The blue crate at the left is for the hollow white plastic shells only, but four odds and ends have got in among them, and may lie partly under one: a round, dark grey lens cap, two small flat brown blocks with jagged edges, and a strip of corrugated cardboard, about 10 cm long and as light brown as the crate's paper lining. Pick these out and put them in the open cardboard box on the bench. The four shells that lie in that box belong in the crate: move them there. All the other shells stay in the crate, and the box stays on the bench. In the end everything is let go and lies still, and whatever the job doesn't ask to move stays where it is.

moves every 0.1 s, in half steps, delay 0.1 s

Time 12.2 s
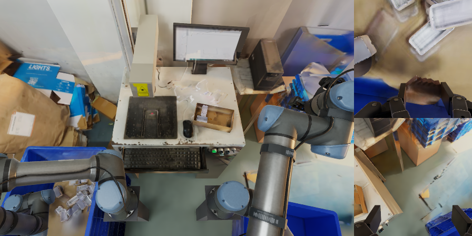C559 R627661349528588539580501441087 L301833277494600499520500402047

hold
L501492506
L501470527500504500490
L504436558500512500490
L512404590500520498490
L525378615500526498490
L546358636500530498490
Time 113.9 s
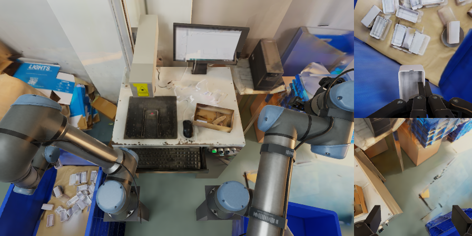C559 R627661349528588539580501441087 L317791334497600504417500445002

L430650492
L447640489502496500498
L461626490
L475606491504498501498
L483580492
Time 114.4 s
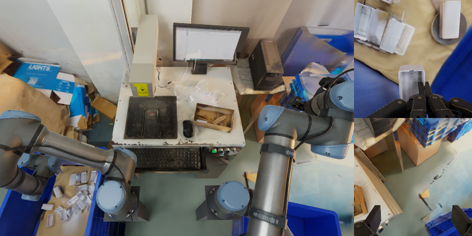C559 R627661349528588539580501441087 L305820332496600505418500443002

L491550494
L496522497
L500506500
hold
hold
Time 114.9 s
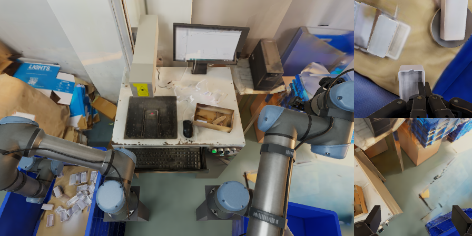C559 R627661349528588539580501441087 L304828331496600506418500442002

hold
L500512500
L500524500
L500530500
L500528500
L500524500
L500522500
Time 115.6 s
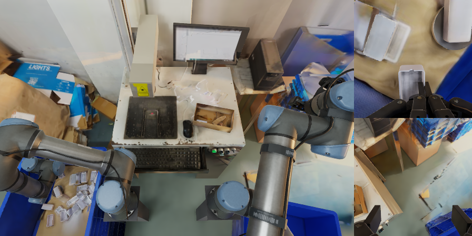C559 R627661349528588539580501441087 L304834331496600506418500442002

L500518500
L500516500
L500516500
L500514500
L498514500
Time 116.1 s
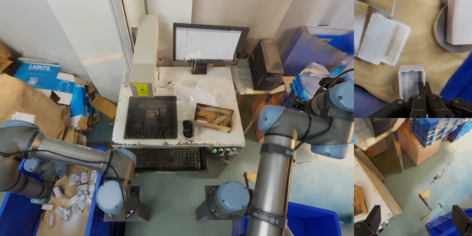C559 R627661349528588539580501441087 L304838331496600506418500442002

L498512500
L498512500
L500510500
L500510500
L500508500
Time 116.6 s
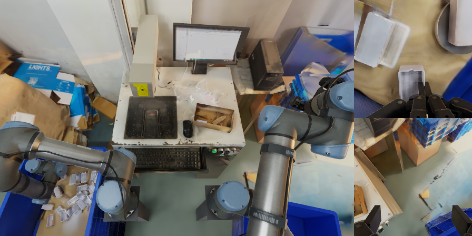C559 R627661349528588539580501441087 L304840331496600506418500442002

L500508500
L500506500
L500506500
L500506500
L500506500
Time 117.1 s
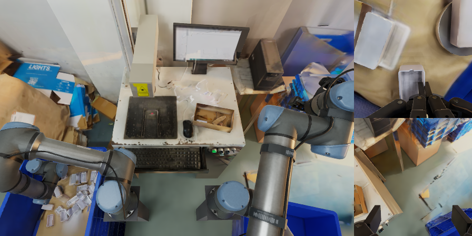C559 R627661349528588539580501441087 L304842331496600506418500442002

L500506500
L498506500
L498506500
L498506500
L500506500
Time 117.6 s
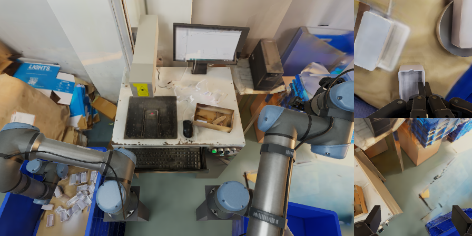C559 R627661349528588539580501441087 L304843331496600506418500442002

L500506500
L500504500
hold
hold
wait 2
L500500500500498500520
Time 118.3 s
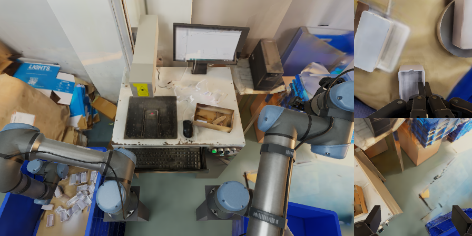C559 R627661349528588539580501441087 L304844331496600506418500442002

L500500500500498500520
L500488500500498500520
L500476500500500500508
L500466500
L498472500
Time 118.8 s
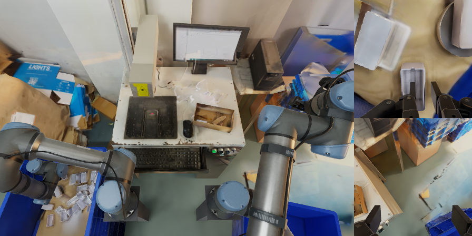C559 R627661349528588539580501441087 L304841331496600506419500442022

L498486500
L500494500
hold
hold
hold
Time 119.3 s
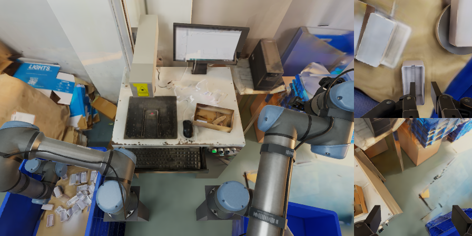C559 R627661349528588539580501441087 L304839331496600506419500442022

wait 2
L499482445496500499500
L512452343489498494500
L522440302487498491500
L518462373491498494500
L508490463
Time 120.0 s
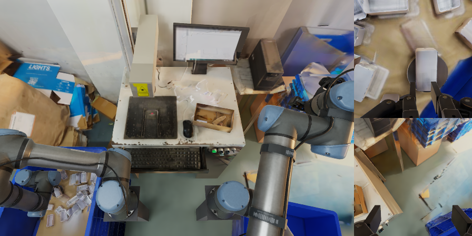C559 R627661349528588539580501441087 L306831305500600500419500441022

hold
hold
hold
hold
L500510500500500498523
L500518500500500498523
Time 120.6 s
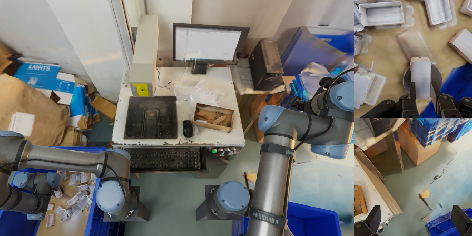C559 R627661349528588539580501441087 L306831305500600499419499441023

L500520500500502500522
L502518500500502500509
L500516500
L500518500
L500516500
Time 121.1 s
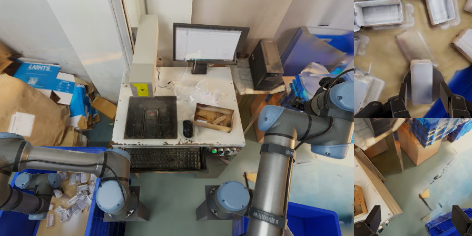C559 R627661349528588539580501441087 L307835305500600499419500441045

L500514500
L500512500
L500510500
L500510500
L500508500
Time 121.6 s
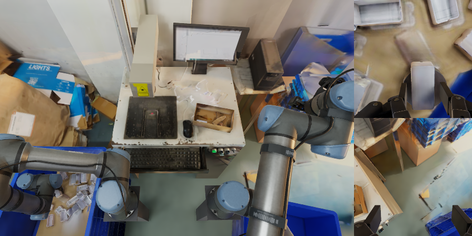C559 R627661349528588539580501441087 L307838305500600499419500442045

L500508500
L498506500
L498508500
L500506500
L500506500
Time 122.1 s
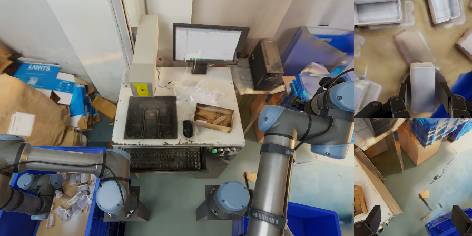C559 R627661349528588539580501441087 L307839305500600499419500442045

L500506500
L500508500
L500506500
L500506500
L500506500
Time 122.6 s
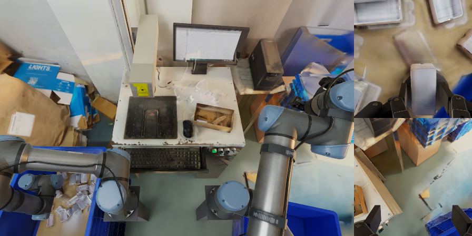C559 R627661349528588539580501441087 L307840305500600499419500442045

L500506500
L500506500
L500504500
hold
hold
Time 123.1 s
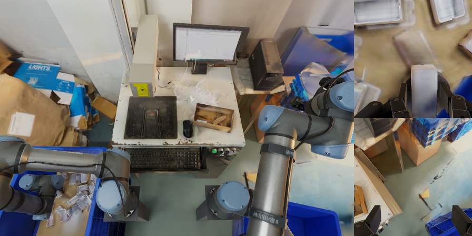C559 R627661349528588539580501441087 L307841305500600499419500442045

hold
hold
L500500500500500500471
L500500500500500500471
L500500500500500500472
L500500500500500500484
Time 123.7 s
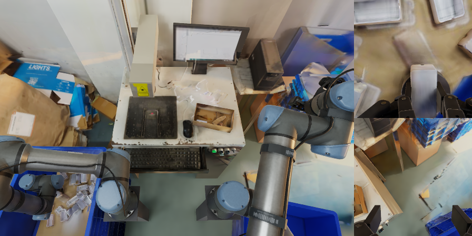C559 R627661349528588539580501441087 L307841305500600499419500442031

L500500500500500500485
L500498500500500500485
L500486500
L500474500
L498466500
L498474500
L498486500
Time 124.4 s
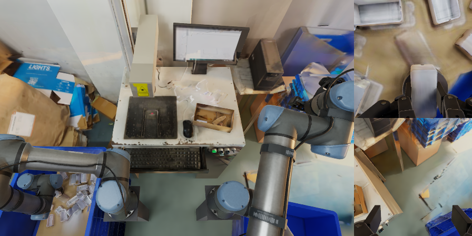C559 R627661349528588539580501441087 L307838305500600499419500442031

L500496500
hold
hold
L535502497
L602502492
L629500490
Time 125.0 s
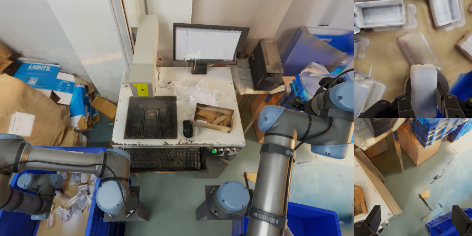C559 R627661349528588539580501441087 L313837305500600499419500442031

L585498495
L525500499
hold
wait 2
L502508500
L500512500
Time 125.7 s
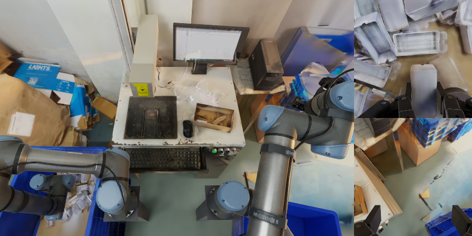C559 R627661349528588539580501441087 L324837304500600499419500442031

L500516500
L500514500
L500514500
L500512500
L498510500
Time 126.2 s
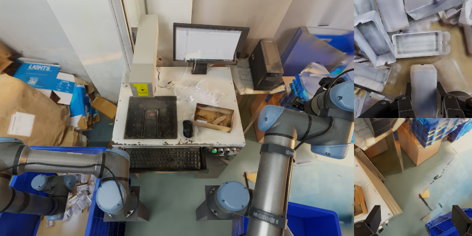C559 R627661349528588539580501441087 L324840304500600499419500442031

L500508500
L498508500
L500508500
L500508500
L500506500
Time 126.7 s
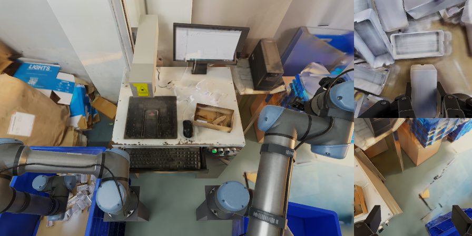C559 R627661349528588539580501441087 L324842304500600499419500442031

L500506500
L498504500
L500506500
L500506500
L500506500
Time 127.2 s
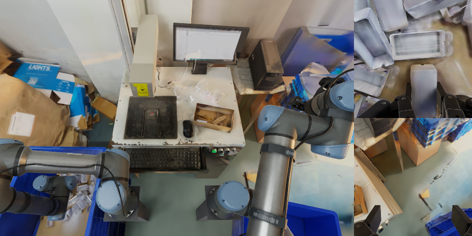C559 R627661349528588539580501441087 L324843304500600499419500442031

L498504500
L498504500
L500506500
L500506500
L500504500
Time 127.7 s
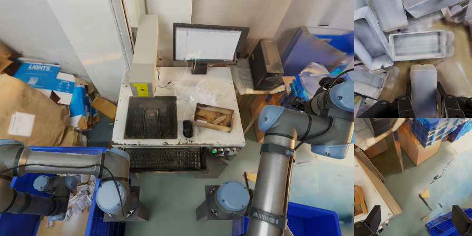C559 R627661349528588539580501441087 L324845304500600499419500442031

hold
hold
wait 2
L500500500500500500514
L500500500500500500512
L500488500500500500512
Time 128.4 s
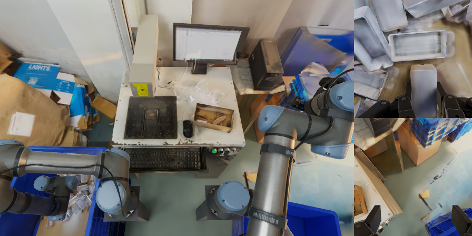C559 R627661349528588539580501441087 L324845304500600499419500442039

L500476500
L500466500
L498474500
L498486500
L498496500
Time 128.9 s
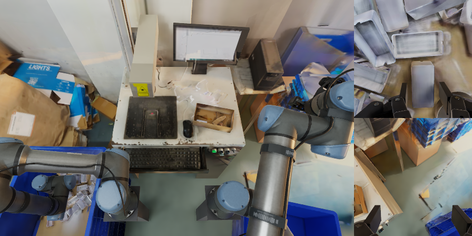C559 R627661349528588539580501441087 L324840304500600499419500442043

hold
hold
L475490503500496500500
L418474512500486500500
L369452522500478502500
L377448522500478502500
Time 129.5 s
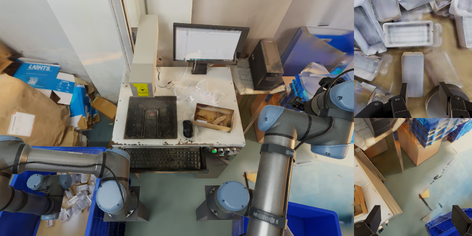C559 R627661349528588539580501441087 L312836306500600499423500436043

L436468513500488500500
L483490503
hold
hold
hold
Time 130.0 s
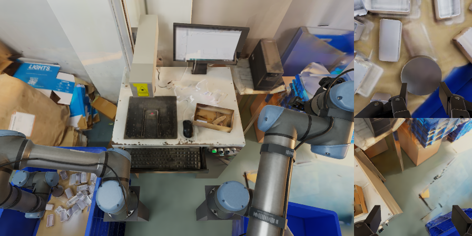C559 R627661349528588539580501441087 L304832307501600499427500432043

L498506500500500500540
L498512500500498500540
L498518500500498500540
L500520498500498500529
L500524498500500500517
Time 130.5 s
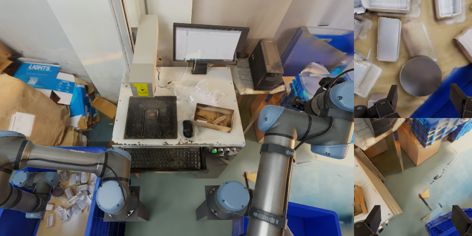C559 R627661349528588539580501441087 L304834307500600499427500431081

L502528498
L502528500
L502526500
L500524500
L502524500
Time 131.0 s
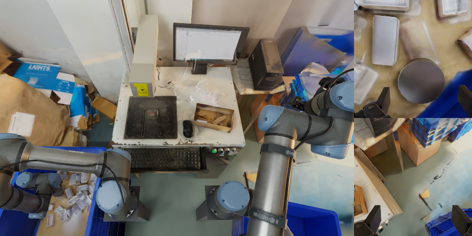C559 R627661349528588539580501441087 L304839307500600499427500431086

L502518500
L502516500
L500514500
L500516500
L502516500
